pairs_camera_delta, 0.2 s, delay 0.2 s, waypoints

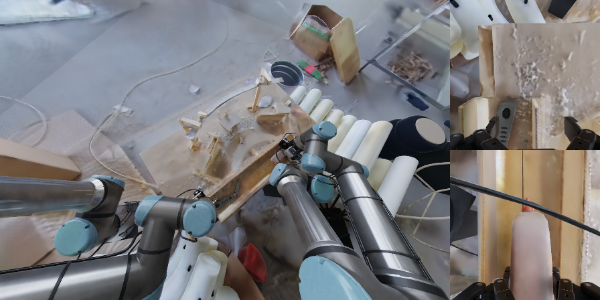R 356 18 770, -8 30 95, -61 -77 19, 52. L -82 249 592, -8 28 96, -59 -79 18, 88. Camera 765, 9 -30 -95

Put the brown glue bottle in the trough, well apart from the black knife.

R: position x=-2 y=+6 z=+18 rotation rx=+0.1 ry=+0.0 rz=+0.1 grip=-40 | L: position x=+0 y=+0 z=+0 rotation rx=-0.2 ry=-0.3 rz=-0.2 grip=-1
